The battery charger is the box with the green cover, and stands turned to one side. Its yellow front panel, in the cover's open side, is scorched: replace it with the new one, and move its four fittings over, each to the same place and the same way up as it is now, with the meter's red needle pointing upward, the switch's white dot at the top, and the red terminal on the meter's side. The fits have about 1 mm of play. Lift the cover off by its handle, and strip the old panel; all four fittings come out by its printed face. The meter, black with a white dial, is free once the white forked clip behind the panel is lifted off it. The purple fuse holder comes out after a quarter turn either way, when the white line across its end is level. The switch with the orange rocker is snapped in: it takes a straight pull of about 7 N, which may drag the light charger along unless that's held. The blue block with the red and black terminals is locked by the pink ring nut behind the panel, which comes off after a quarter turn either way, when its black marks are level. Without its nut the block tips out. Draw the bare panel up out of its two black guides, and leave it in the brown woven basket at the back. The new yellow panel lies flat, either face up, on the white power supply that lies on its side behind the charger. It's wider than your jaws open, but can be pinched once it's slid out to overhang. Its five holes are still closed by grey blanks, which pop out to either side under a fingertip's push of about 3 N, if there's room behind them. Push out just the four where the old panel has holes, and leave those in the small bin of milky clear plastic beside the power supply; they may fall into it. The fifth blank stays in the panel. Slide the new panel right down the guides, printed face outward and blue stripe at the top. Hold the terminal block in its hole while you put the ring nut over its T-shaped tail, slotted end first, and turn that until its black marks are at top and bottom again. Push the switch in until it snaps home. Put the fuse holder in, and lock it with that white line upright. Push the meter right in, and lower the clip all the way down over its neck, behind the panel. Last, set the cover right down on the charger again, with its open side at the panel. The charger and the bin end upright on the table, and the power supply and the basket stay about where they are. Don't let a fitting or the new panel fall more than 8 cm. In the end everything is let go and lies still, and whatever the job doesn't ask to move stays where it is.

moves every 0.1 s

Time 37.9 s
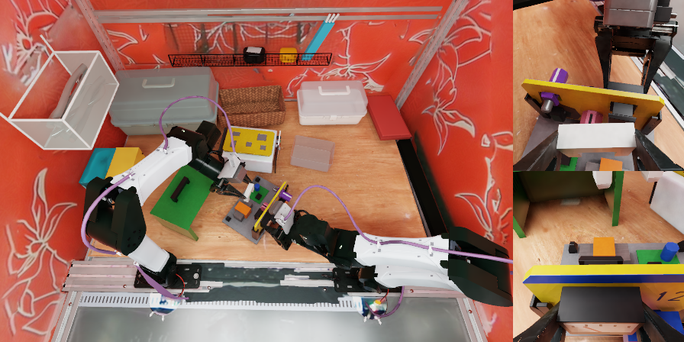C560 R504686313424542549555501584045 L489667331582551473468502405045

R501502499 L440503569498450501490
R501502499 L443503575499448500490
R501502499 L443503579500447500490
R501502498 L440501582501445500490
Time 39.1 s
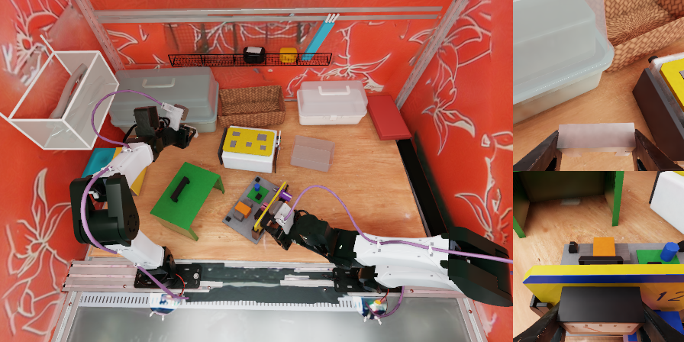C560 R504686313424542549555501584045 L435676396533557576593495464045

R501502499 L455555543509464501490
R501502499 L469558523509476501490
R501502499 L480554513510484502490
R501502499 L486529514512489502490
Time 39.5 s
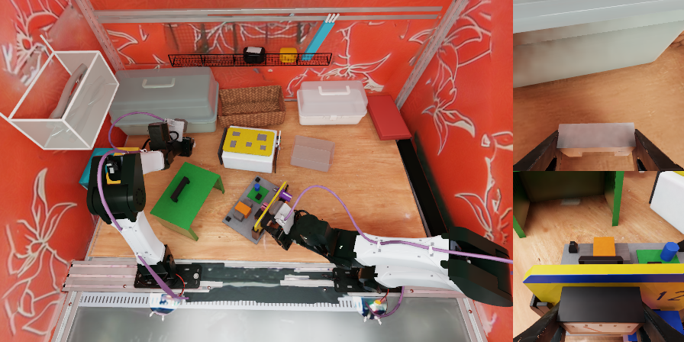C560 R504686313424542549555501584045 L428701399517561577598495483045

R501502500 L489511515515491503490
R501502500 L491502514514493502490
R501502500 L492508509511493502490
R501502500 L493507505508494502490
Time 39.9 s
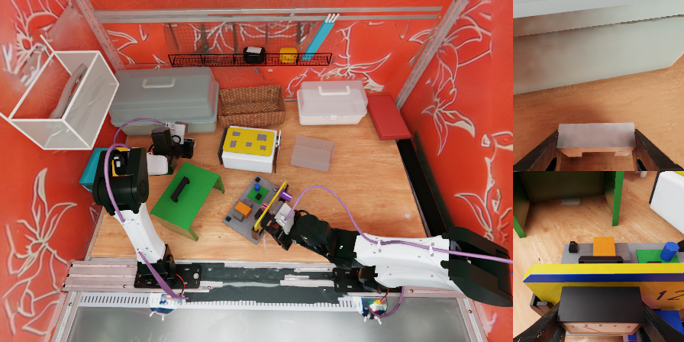C560 R504686313424542549555501584046 L427703403515553583599497484045

R501502500 L493507501505494501490
L494503499503495502490
L494499499502497502490
L494499498502497502490
